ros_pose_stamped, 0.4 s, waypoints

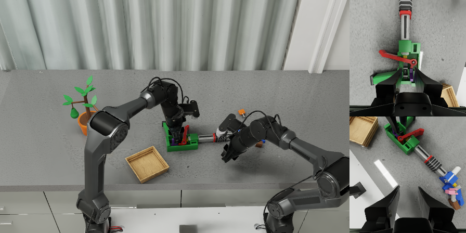R 183 -141 83, 32 34 -89, 77 -64 3, 38. L 283 26 60, 3 -19 -98, -100 -8 -2, 26. Camera -653 64 1065, 71 -2 -70, -2 -100 0
right_pose: {position: {x: 0.1827, y: -0.1415, z: 0.0826}, orientation: {x: -0.878, y: -0.414, z: -0.224, w: 0.086}}
right_gripper: {position: 0.0381}
left_pose: {position: {x: 0.2835, y: 0.0257, z: 0.0602}, orientation: {x: 0.731, y: -0.675, z: 0.076, w: 0.058}}
left_gripper: {position: 0.0260}

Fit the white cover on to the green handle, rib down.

right_pose: {position: {x: 0.1803, y: -0.1396, z: 0.0848}, orientation: {x: -0.877, y: -0.416, z: -0.222, w: 0.090}}
right_gripper: {position: 0.0392}
left_pose: {position: {x: 0.2826, y: 0.0282, z: 0.0660}, orientation: {x: 0.733, y: -0.674, z: 0.076, w: 0.054}}
left_gripper: {position: 0.0271}
